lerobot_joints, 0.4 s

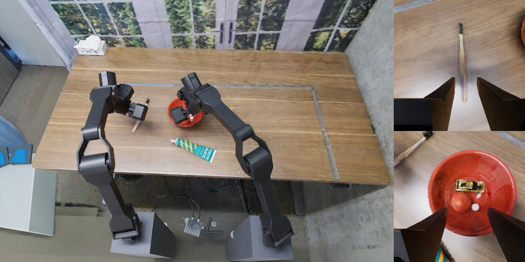R joints 33 130 117 -48 -4 1, 460 64 108, 36 32 -88, 56 -83 -7, 52. L joints 11 113 91 -46 12 27, 459 306 107, 41 -13 -90, -31 -95 0, 28. Camera -96 2 934, 49 3 -87, 3 -100 -1
{"right_j1.pos": 33.3, "right_j2.pos": 130.3, "right_j3.pos": 117.1, "right_j4.pos": -48.4, "right_j5.pos": -3.7, "right_j6.pos": 0.9, "right_grip.pos": 60, "left_j1.pos": 11.3, "left_j2.pos": 112.7, "left_j3.pos": 91.2, "left_j4.pos": -46.1, "left_j5.pos": 12.1, "left_j6.pos": 26.7, "left_grip.pos": 33}

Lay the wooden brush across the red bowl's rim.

{"right_j1.pos": 25.5, "right_j2.pos": 109.7, "right_j3.pos": 89.9, "right_j4.pos": -40.6, "right_j5.pos": -2.5, "right_j6.pos": -0.8, "right_grip.pos": 61, "left_j1.pos": 10.4, "left_j2.pos": 115.1, "left_j3.pos": 91.4, "left_j4.pos": -44.4, "left_j5.pos": 10.6, "left_j6.pos": 24.1, "left_grip.pos": 34}
